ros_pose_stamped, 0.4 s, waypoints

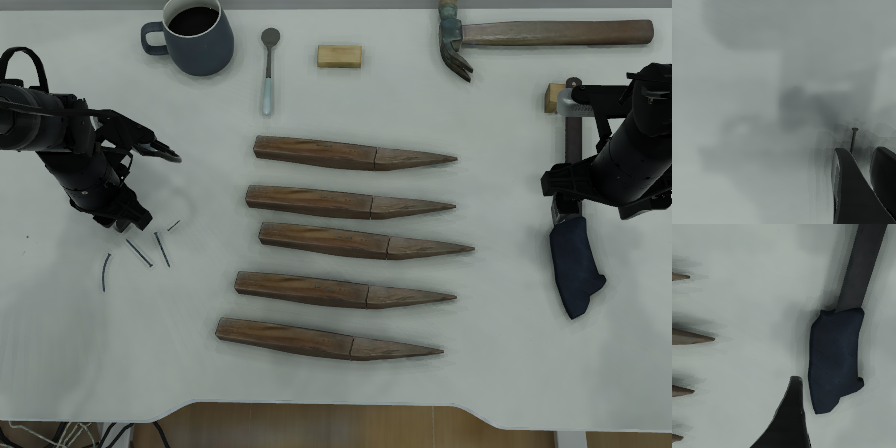R 340 -256 111, 3 5 -100, 6 -100 -5, 69. L 379 305 18, -1 0 -100, -54 -84 1, 16. Camera -5 0 842, 41 3 -91, 0 -100 -3
right_pose: {position: {x: 0.3404, y: -0.2561, z: 0.1113}, orientation: {x: -0.999, y: -0.030, z: -0.014, w: 0.025}}
right_gripper: {position: 0.0692}
left_pose: {position: {x: 0.3786, y: 0.3051, z: 0.0180}, orientation: {x: 0.960, y: -0.281, z: -0.006, w: 0.002}}
left_gripper: {position: 0.0162}

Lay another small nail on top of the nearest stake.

right_pose: {position: {x: 0.3354, y: -0.2577, z: 0.1104}, orientation: {x: -0.999, y: -0.032, z: -0.006, w: 0.022}}
right_gripper: {position: 0.0703}
left_pose: {position: {x: 0.3809, y: 0.3051, z: 0.0114}, orientation: {x: 0.959, y: -0.282, z: -0.001, w: 0.000}}
left_gripper: {position: 0.0147}
